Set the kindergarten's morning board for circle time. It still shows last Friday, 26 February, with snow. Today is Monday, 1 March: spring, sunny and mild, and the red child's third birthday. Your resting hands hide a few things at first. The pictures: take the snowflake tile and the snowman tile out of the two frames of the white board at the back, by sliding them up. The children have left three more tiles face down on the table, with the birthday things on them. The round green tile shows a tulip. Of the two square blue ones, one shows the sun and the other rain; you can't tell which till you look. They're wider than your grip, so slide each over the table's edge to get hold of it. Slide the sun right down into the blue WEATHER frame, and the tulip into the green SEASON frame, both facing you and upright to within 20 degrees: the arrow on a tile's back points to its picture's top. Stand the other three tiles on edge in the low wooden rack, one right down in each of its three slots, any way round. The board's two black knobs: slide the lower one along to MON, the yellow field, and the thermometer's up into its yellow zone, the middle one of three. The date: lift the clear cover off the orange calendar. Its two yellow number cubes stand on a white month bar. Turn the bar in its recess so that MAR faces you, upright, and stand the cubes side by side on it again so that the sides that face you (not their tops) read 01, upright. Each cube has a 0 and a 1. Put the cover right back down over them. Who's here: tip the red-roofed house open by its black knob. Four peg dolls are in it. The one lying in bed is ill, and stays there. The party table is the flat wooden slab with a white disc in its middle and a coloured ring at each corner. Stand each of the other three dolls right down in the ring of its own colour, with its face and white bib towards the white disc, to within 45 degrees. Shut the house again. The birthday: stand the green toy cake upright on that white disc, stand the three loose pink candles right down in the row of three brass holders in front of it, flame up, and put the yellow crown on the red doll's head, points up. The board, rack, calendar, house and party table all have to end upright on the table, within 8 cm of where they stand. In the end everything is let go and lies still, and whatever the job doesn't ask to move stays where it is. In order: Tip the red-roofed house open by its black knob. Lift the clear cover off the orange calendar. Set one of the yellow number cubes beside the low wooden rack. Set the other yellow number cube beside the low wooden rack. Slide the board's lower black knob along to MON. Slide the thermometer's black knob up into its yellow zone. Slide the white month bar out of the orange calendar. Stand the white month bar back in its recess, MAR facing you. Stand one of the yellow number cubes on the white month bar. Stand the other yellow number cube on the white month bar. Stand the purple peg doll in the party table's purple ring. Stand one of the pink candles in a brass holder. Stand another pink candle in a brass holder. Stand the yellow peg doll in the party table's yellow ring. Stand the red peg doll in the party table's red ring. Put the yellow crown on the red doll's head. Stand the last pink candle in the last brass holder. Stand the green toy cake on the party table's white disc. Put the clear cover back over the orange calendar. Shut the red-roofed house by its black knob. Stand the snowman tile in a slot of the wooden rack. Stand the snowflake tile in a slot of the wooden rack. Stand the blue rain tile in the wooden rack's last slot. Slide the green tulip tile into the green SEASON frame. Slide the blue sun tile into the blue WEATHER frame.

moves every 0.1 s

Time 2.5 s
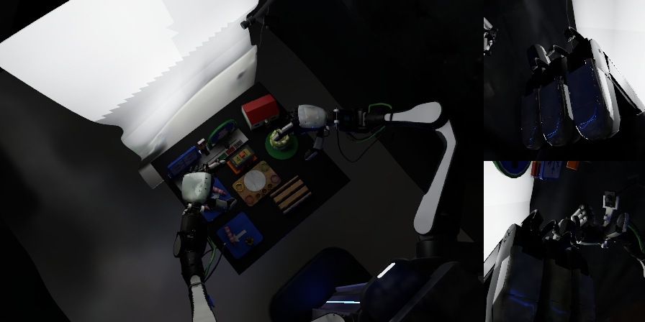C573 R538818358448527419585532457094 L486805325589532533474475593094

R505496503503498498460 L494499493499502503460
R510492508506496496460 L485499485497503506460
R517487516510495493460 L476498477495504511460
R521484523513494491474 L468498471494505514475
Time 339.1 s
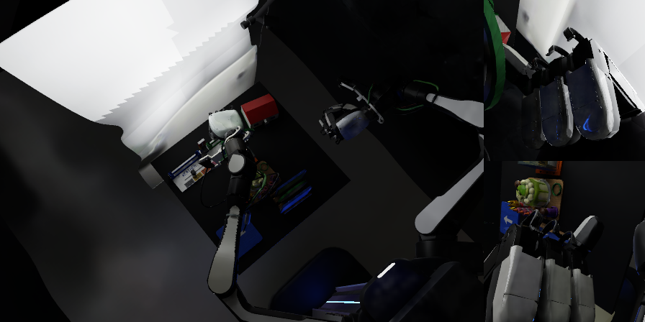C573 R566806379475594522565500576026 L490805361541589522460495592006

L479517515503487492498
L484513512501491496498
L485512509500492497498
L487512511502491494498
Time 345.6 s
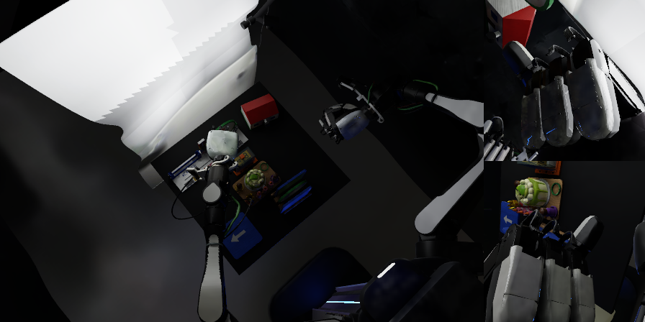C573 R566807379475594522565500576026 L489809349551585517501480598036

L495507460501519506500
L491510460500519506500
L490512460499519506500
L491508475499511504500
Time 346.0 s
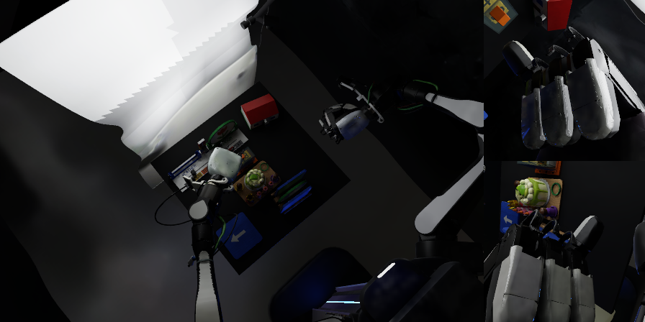C573 R566807379475594522565500576026 L488813335546589504529481594036

L491509476498510503500
L493513471498516504500
L496518467497520504500
L496521468495519503500
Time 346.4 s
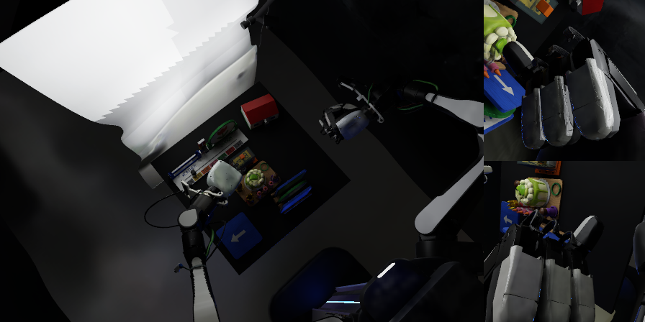C573 R566807379475594522565500576026 L487819324541591491550485585036

L497522470494519502500
L496524471494518501500
L499517481496512500500
L500517484495510500500
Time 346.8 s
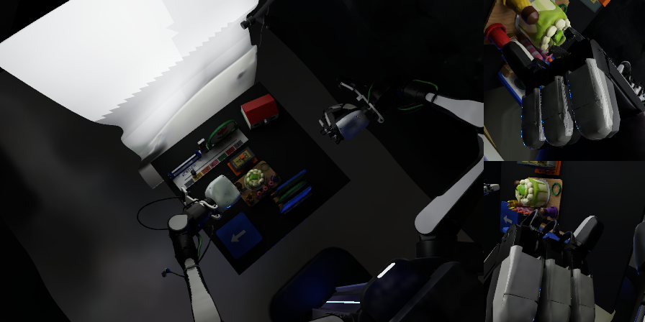C573 R566807379475594522565500576026 L485826313536590477567492574036

L500518484495510500500
L500518485495509500500
L500516487495507500500
L501511492497505500500
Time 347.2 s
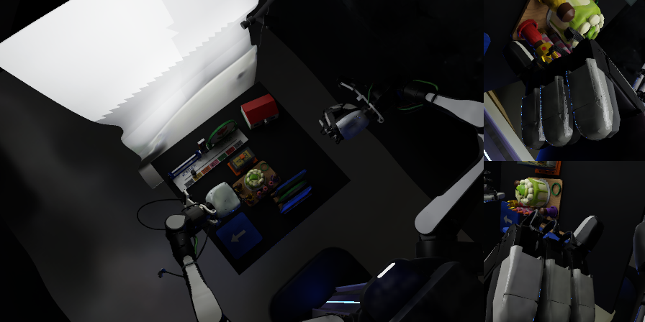C573 R566807379475594522565500576027 L485832308533589468575496567036

L501509494498504500500
L501508495498503499500
L500508495498503500500
L500508496498502500500
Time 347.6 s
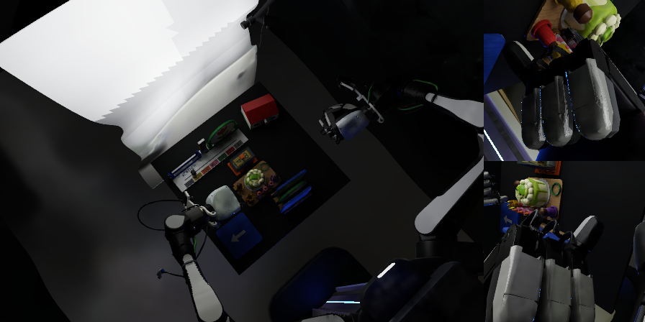C573 R566807379475594522565500576027 L485835306532588464577498564036

L500507496498502500500
L500507496498502500500
L500506497
L500504498
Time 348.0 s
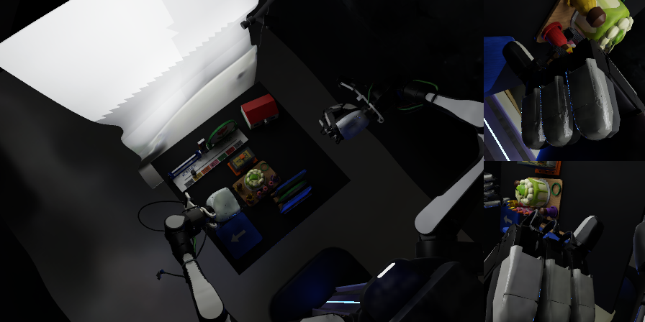C573 R566807379475594522565500576027 L485837304531587462578499562036

hold
hold
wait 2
L501504501
L501507501
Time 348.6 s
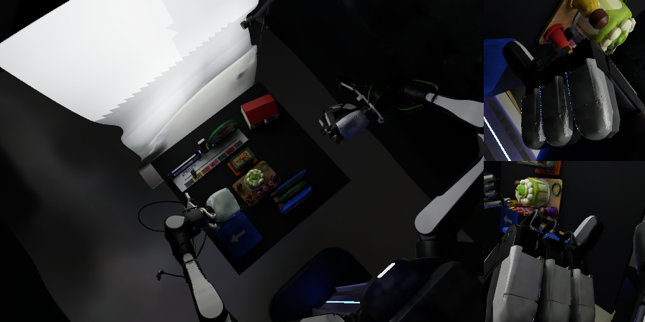C573 R566807379475594522565500576027 L485838304531587462579499562036

L501512500
L501515500
L501512500
L502508500
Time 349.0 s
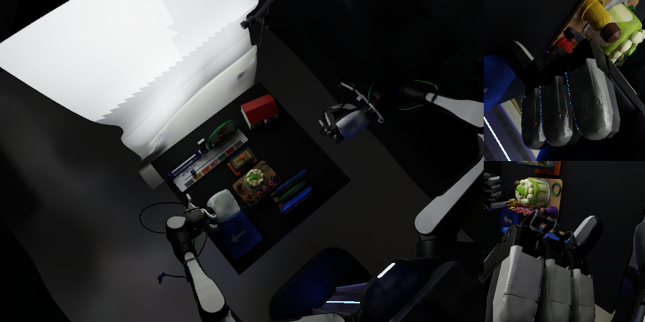C573 R566807379475594522565500576027 L485843304531587461579500562036

L501503499
L500501496
L504500492
L508500487
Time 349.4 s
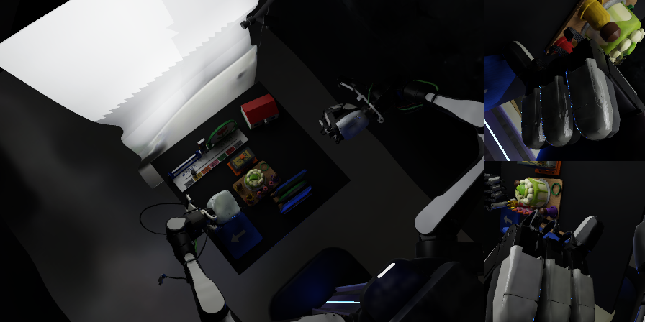C573 R566807379475594522565500576027 L486843304531588463578499562036

L514501480
L516501476
L517501474
L518501473
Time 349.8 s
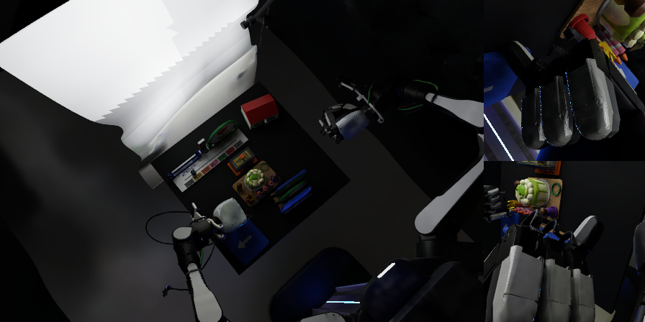C573 R566807379475594522565500576027 L491843297531588464578498563036

L516501476
L515500478
L512499482
L510499485
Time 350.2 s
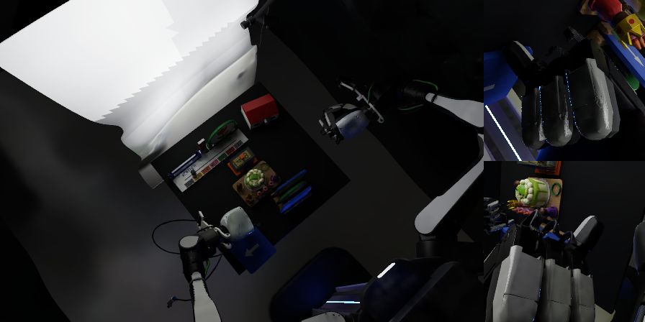C573 R566807379475594522565500576027 L496843290531587462579499562036

L506499490
L504499493
L501494498
L499490501
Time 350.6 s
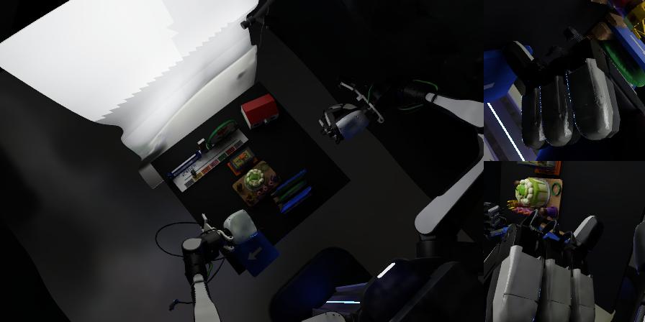C573 R566807379475594522565500576027 L498842288531587461579499561036

L497485502
L498481502
L498487501
L498494500
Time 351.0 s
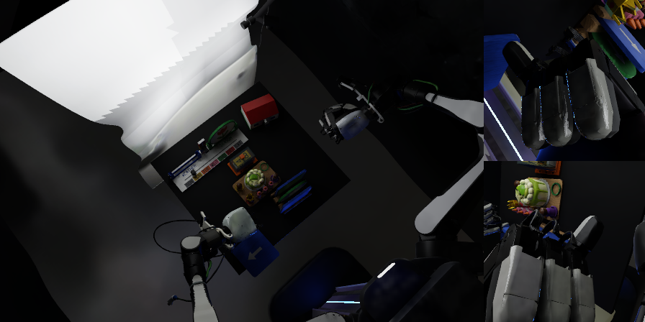C573 R566807379475594522565500576027 L497837289531587462579499562036

L499498499
hold
hold
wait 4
R493493494503500503500 L491494501499495499500
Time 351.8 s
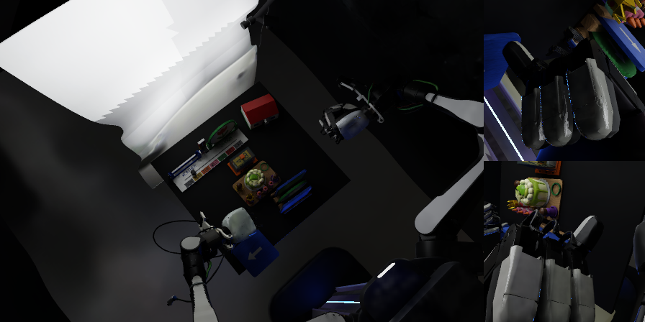C573 R565807379474594523566500575027 L497837289532586461578499562036

R487486489506500506500 L482488501499491498500
R481483479508499509500 L474482502500487499500
R479483475510499509500 L468480501499485500500
R479485472509499509500 L467479500499485499500
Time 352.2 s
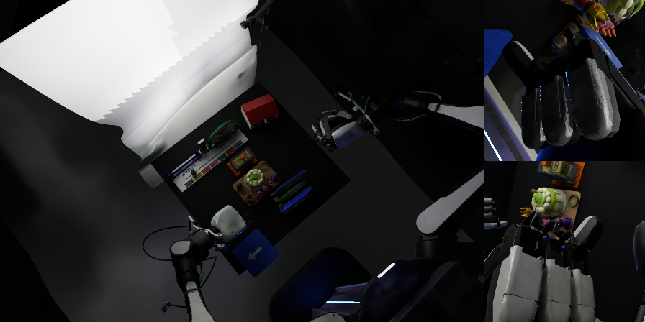C573 R558801371464587532564498577027 L490830289541584465568498574036

R487489482506500506500 L478487501500491500500
R489494481506500503500 L479487500500491500500
R485494476510499504500 L477484500500488499500
R481494467511497505500 L472480501500486499500
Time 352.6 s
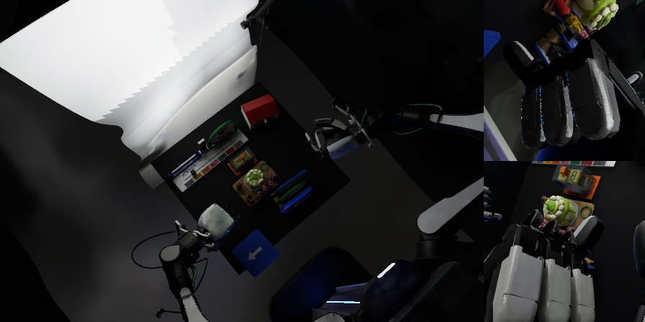C573 R552798363458580542564493577027 L482824289548583470556498582036

R488497475506498503500 L476486500500490500500
R489500474506497501500 L477486501500491500500
R487502472509497501500 L477484500499489499500
R484502464510495502500 L474481502500487499500
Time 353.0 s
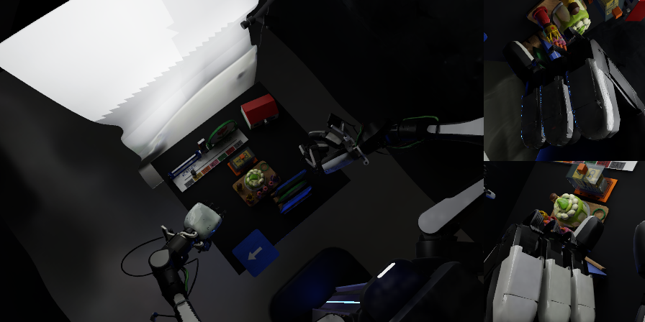C573 R547798353454573550561485578027 L475819289553581475544498590036

R488503470505496501500 L477485500500489500500
R489504470505496500500 L476485500500489501500
R488505467509495500500 L475483500500488499500
R487507461510493500500 L471480501500487499500
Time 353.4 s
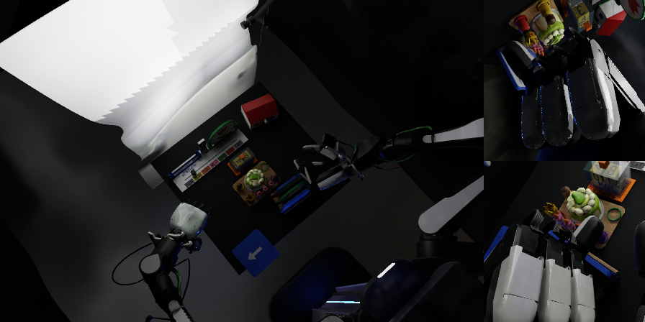C573 R543800342450567555556476579027 L467812289558579482530499595036

R491506469505494500500 L478486500500490500500
R492507470504494499500 L482488502501492501500
R492509468507493498500 L484488501500492500500
R491510463508492499500 L482486502500492499500
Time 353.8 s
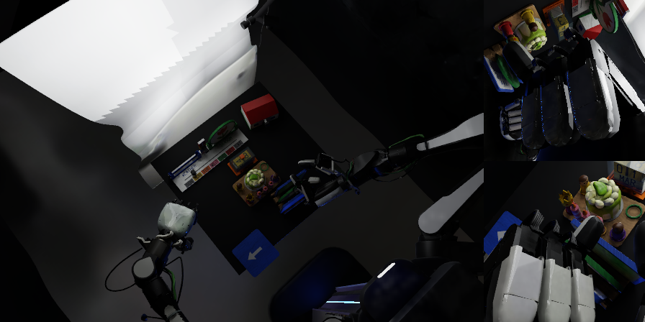C573 R539802332446562558549467581027 L460808289561578488519501598036

R492507468504493500500 L485490501501494500500
R494510468503494499500 L491495501502497501500
R493510466506492499500 L497499501
R493512461506491498500
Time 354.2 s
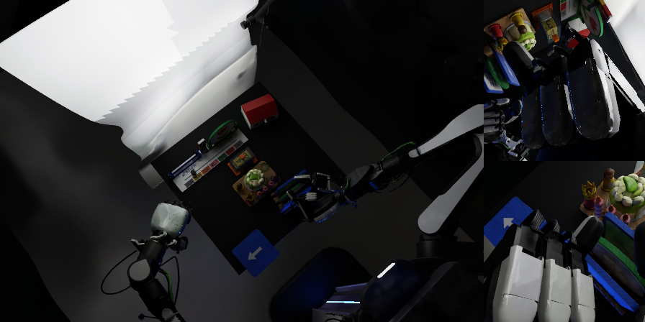C573 R537806320442557558541460582027 L457806290561579491515499599036

R494507468504492500500
R494508467503492500500
R494510466506491500500
R493511460507490500500
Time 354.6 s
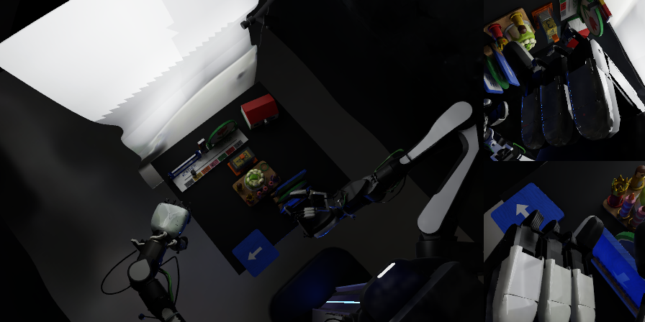C573 R535809309436552556533452581027 L457806290561579491515499599036

R495508468503492500500
R496509467503492499500
R495512465506491500500
R494515461507491500500
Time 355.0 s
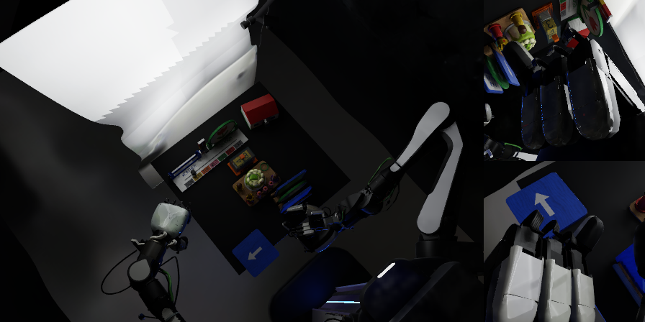C573 R533813298430547553524445580027 L457806290561579491515499599036

R493515457508489501500
R493515456509489501500
R494514460508490501500
R493515460509490501500
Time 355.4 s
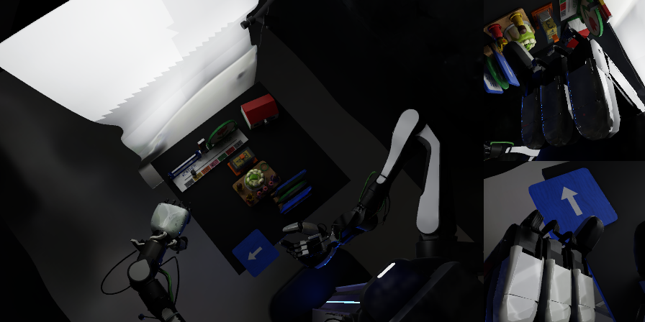C573 R530818285422539549514434574027 L457806290561579491515499599036

R492518460512490501500
R494515468509493501500
R495515469510493501500
R493518468515491502500
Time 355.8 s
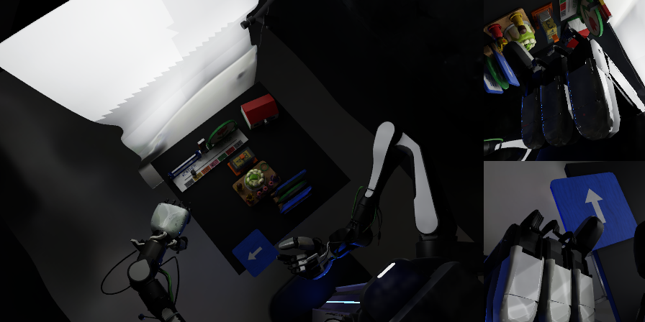C573 R528824274416528547508422562027 L457806290561579491515499599036

R492522471517493501500
R492522471517494501500
R492520474518494501500
R493521476518495500500
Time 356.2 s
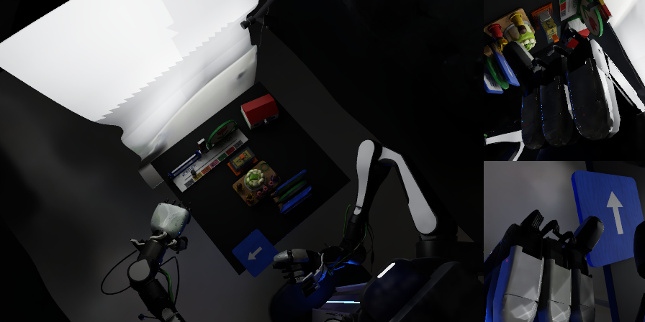C573 R525833267412515545505408539027 L457806290561579491515499599036

R493520480518496499500
R494518483517497499500
R497511488511498500500
R498510491509499499500
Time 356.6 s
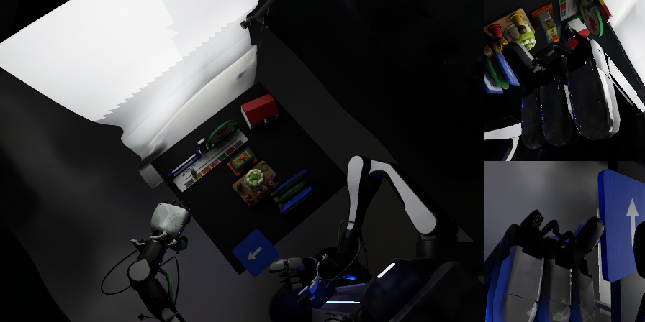C573 R523839263410506544503402519027 L457806290561579491515499599036

R498510494510499499500
R498510496509499499500
R499509495507499499500
R499506496505500499500
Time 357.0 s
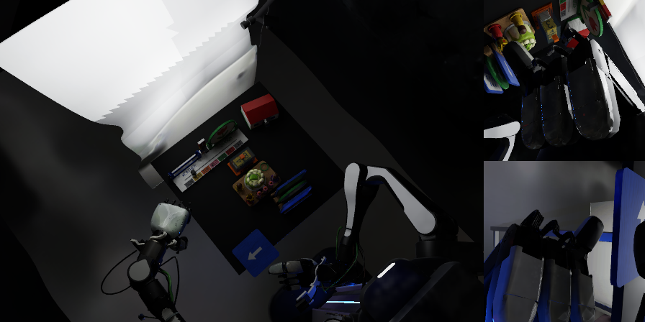C573 R522843262410503544501400508027 L457806290561579491515499599036

R499505497505500499500
R500506497506500499500
R500508498506500499500
R500506498504500499500
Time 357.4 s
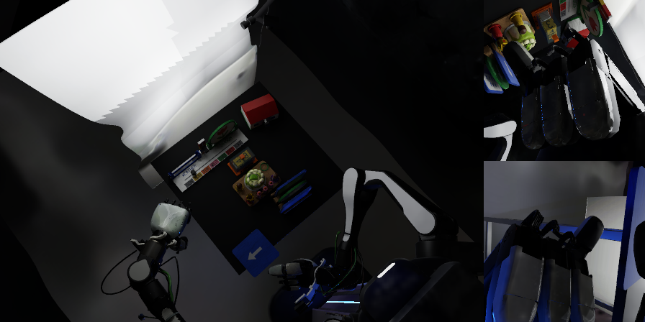C573 R522846262410501544499400501027 L457806290561579491515499599036

R500502498
R499499499
hold
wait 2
R496500505
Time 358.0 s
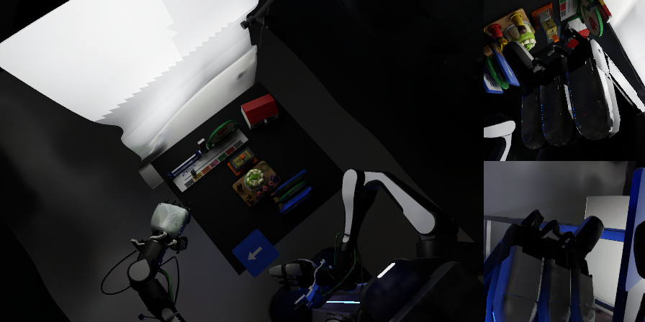C573 R522846261410501544499400500027 L457806290561579491515499599036

R493500509
R490499513
R489499515
R490500514
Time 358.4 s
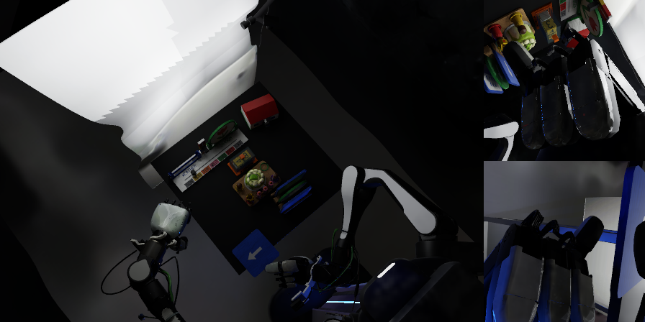C573 R519846264410501543499400500027 L457806290561579491515499599036

R492500511
R494500509
R495500509
R494500508
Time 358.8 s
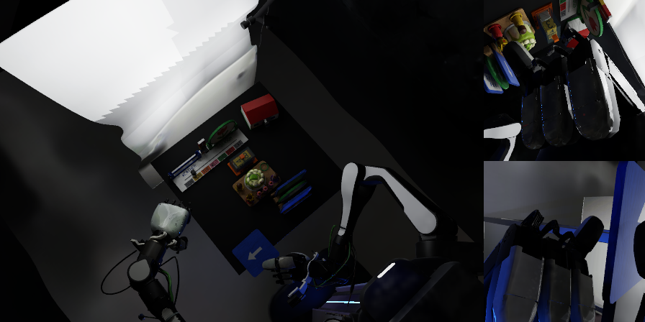C573 R517846267410501543499400500027 L457806290561579491515499599036

R494500508
R496500507
R497500506
R498500504500500500472
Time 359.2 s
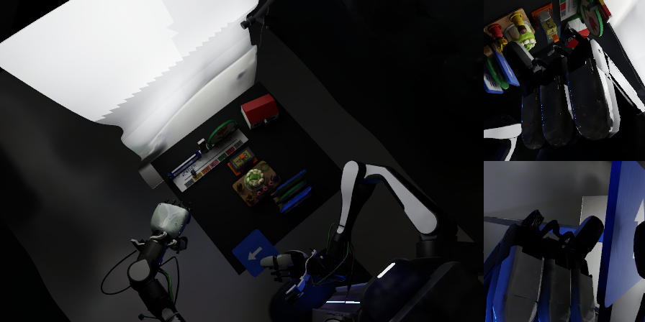C573 R516846268410501543499400500023 L457806290561579491515499599036

R499500502500500501472
R499500502500500500484
hold
hold
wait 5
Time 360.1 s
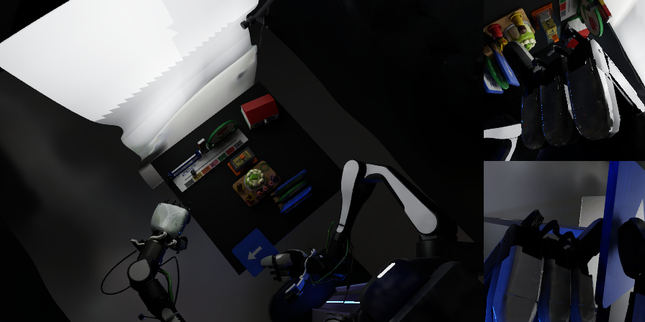C573 R515846269410500543499400500006 L457806290561579491515499599036

R502496498
R503492496
R505488496497502503498
R505485495494503506498
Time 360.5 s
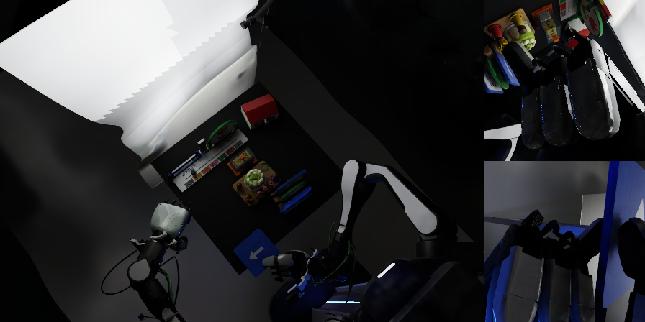C573 R517843268411500545501400502006 L457806290561579491515499599036

R505484499491504510498
R505485503488506513498
R504486509487507514498
R502485511488506514498
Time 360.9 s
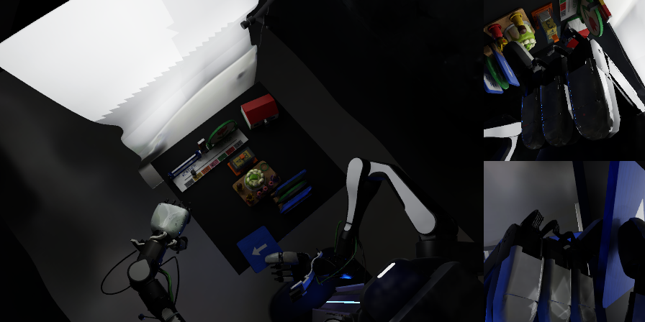C573 R518837271417494555519404518006 L457806290561579491515499599036

R499481515488505515498
R497478517488505516498
R496475521489504516498
R496474522489503516498
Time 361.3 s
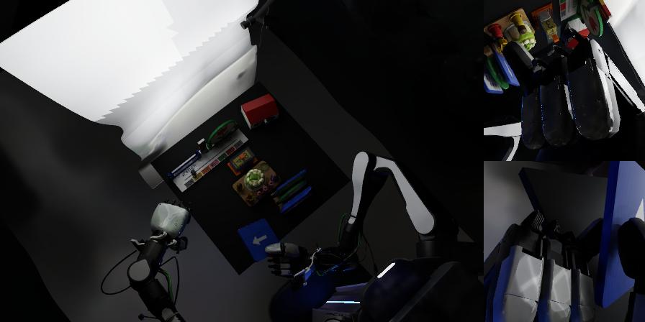C573 R517829278424488564541415533006 L457806290561579491515499599036

R495471524490501515498 L506493502501502500492
R495469524492500515498 L512486504503505500492
R496474520495500512498 L513484506504505500500
R496468524494499513498 L523473510507509500500
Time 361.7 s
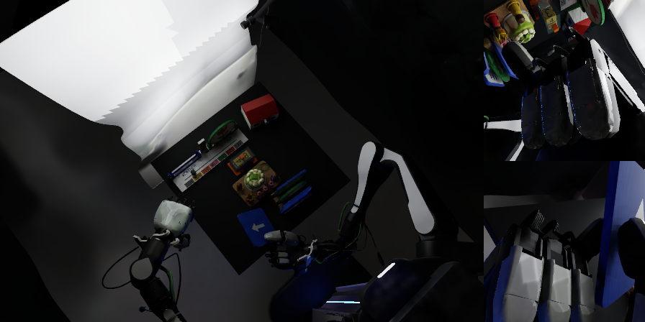C573 R515819286428484567556429543006 L460801291560579491520497598033

R496459530491497516498 L532462514510513501500
R497447536494495518498 L542455521514517500500
R500445540497495517498 L545457523515518501500
R502444541499495515498 L545460522514518501500
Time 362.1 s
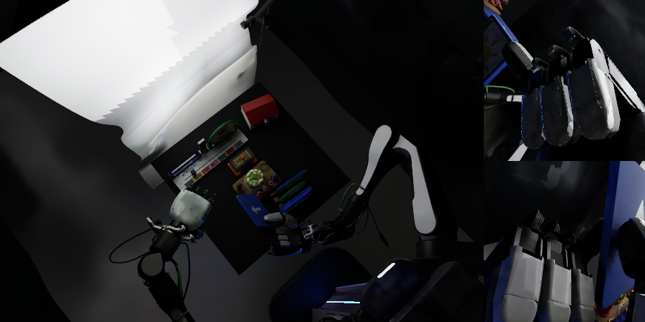C573 R514800298428478565566450556006 L474786298558581492538481590032

R503444541502495513498 L545461520514518501500
R504458531504497510498 L541467518512517501500
R504471523505499506498 L536473516510515501500
R503480515503500504498 L532478514509513501500
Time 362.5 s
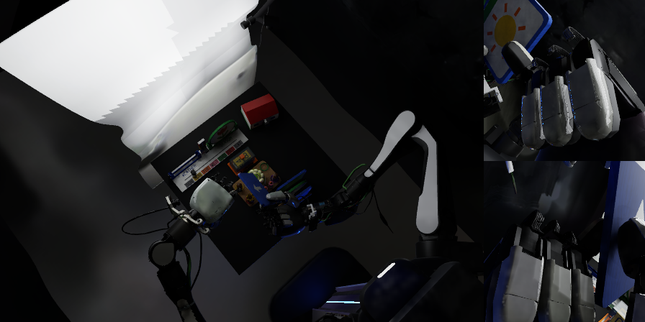C573 R515786309429468563570457557006 L488774304556583494555468577032

R502488506502499502498 L520486508505508501500
R501493502 L519490507504507501500
R500497500 L520490508506508501500
R500498499 L522490508506509500500
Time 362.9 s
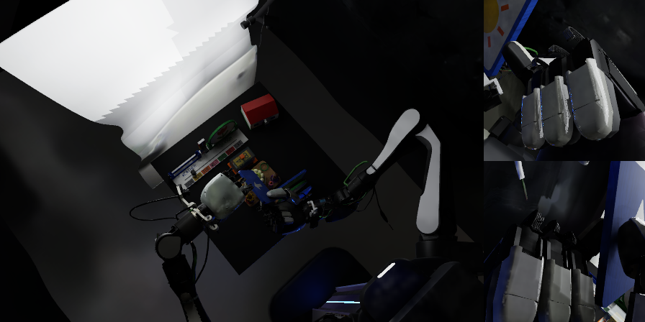C573 R515784310428467562569456557006 L495769307555583496562462568032

R500498498 L519492507504508500500
R500498498 L515494506503506500500
R500498499 L511496504502504500500
L510498503501503501500
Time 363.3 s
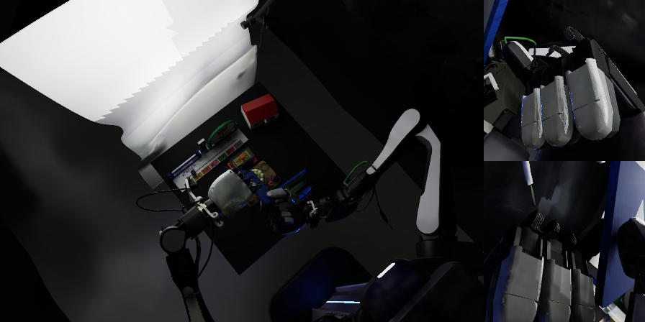C573 R515784310428467561569457558006 L500767309555583495567460563032

L509499503502503501500
L510498503502504500500
L510498503502504500500
L509499503502504501500
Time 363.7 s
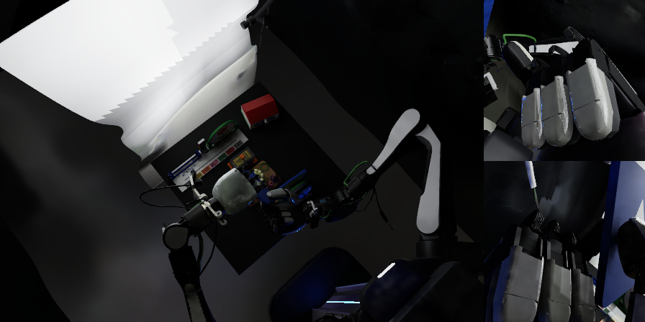C573 R515784310428467561569457558006 L502766310554584496569458559032

L508499502501503500500
L506499501
L504500501
L503500500
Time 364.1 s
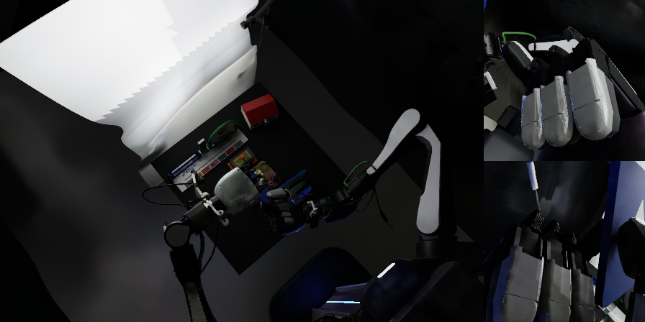C573 R515784310428467561569457558006 L504766311554584496570458558032

L503500500
L502500500
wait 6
L501504502
L502507503
L504512504
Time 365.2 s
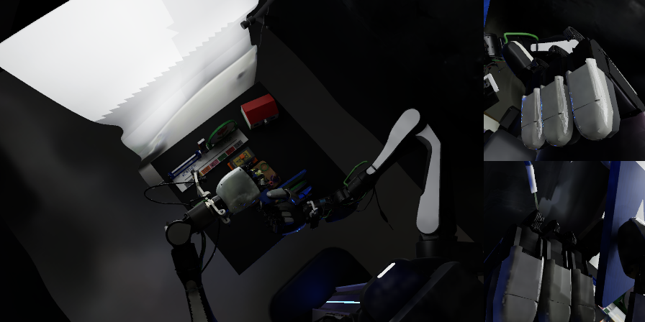C573 R515784310428467561569457558006 L504768312554584496570458557032

L505513505
L504512504498501500500
L503509503
L502507503
